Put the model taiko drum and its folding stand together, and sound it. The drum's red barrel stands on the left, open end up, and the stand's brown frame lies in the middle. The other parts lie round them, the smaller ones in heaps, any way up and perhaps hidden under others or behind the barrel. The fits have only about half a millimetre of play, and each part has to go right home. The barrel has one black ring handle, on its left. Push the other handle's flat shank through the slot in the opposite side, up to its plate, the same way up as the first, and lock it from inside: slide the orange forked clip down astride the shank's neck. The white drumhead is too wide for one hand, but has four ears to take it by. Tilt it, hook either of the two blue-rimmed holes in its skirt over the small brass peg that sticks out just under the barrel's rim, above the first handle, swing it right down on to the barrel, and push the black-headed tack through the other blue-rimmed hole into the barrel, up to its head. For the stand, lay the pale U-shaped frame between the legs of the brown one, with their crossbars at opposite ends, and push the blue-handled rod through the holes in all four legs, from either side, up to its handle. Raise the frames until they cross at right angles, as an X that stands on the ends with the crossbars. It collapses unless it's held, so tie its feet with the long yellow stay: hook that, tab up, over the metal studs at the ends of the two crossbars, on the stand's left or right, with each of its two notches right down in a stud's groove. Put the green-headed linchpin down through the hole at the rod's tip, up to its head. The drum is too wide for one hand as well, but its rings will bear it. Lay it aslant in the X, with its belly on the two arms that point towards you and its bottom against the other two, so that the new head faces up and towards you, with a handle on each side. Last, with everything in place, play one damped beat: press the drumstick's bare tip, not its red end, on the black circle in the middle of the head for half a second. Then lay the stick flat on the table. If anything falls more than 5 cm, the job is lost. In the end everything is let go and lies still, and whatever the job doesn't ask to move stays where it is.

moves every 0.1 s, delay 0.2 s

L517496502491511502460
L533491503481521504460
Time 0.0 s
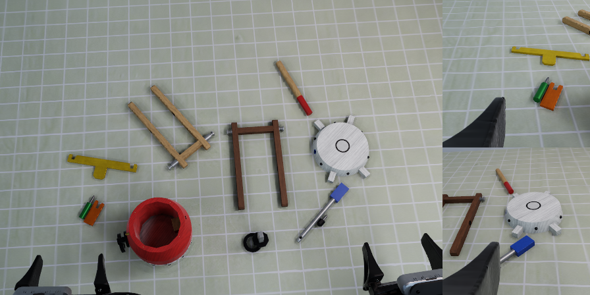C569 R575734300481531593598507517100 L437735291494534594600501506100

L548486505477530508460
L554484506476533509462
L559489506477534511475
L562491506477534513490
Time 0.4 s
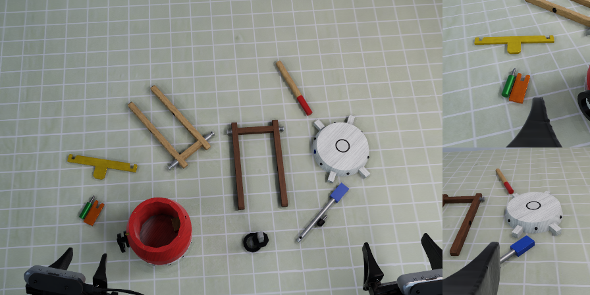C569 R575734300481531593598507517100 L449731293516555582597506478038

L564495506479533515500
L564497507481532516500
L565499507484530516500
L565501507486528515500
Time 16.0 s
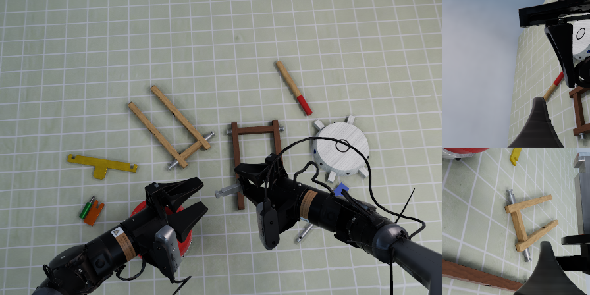C569 R507737330432552551481420557036 L487717311572516567513593464055

R495526487475510477490 L445503488496477514500
R492529485464508478490 L437515483484475517500
R494534482457507481490 L436528482473475518500
R494533479453502493490 L448537484463479516500
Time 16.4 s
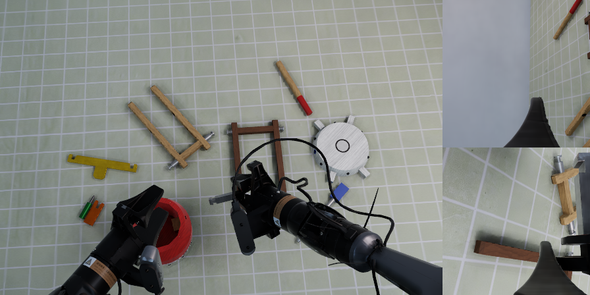C569 R506744328452574547472436571036 L473716308552523582507595469055

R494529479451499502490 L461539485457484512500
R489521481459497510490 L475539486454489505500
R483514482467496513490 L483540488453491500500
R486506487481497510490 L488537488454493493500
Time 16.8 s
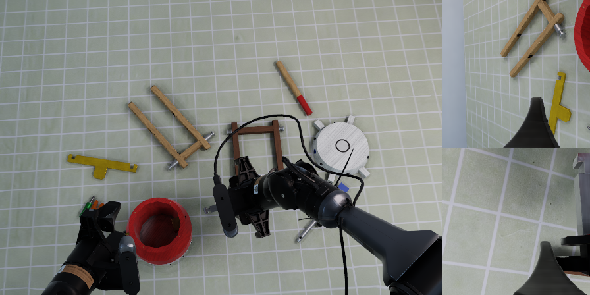C569 R505756324462592507472482594036 L456726303524560576505577437055

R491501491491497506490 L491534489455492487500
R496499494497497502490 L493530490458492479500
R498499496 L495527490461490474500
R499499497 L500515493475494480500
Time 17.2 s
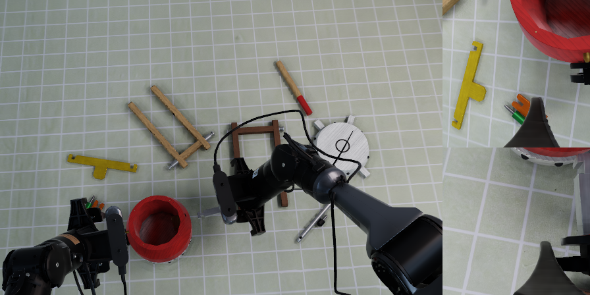C569 R501759321453588487473500596036 L450737301523589540521535409055

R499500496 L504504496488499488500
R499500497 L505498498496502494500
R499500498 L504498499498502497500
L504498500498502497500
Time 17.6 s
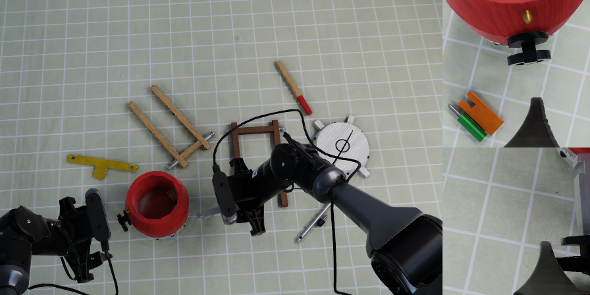C569 R501758320453587486472500596036 L448742300537591519533506406055

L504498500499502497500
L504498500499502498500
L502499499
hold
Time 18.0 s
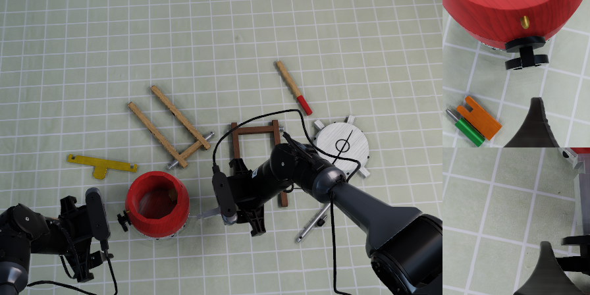C569 R501758320453587486471500596036 L449742300539590518532504405055

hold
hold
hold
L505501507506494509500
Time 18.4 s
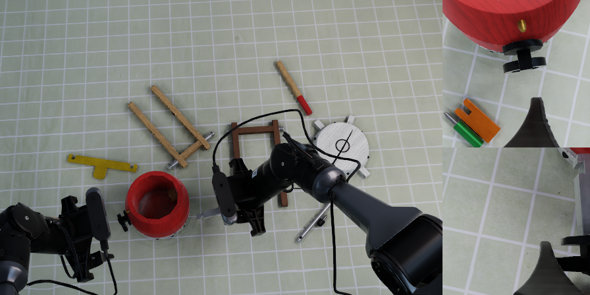C569 R501758320453587486471500596036 L449741300540590517532504405055

L509501513512488518500
L509502517516483524500
L507502518518482525500
L504508519516485520500
L503513520514487516500
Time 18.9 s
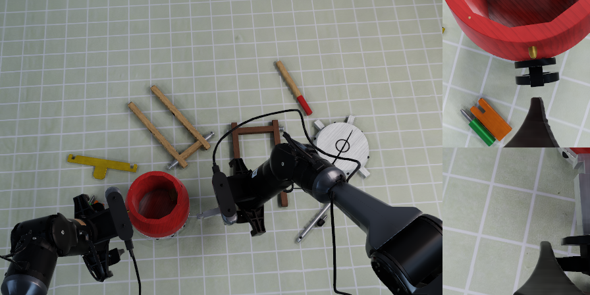C569 R501758320453587486471500596036 L454742303521594528538519409055

L501511515509492508500
L501507509505496504500
L501502504
L501501502
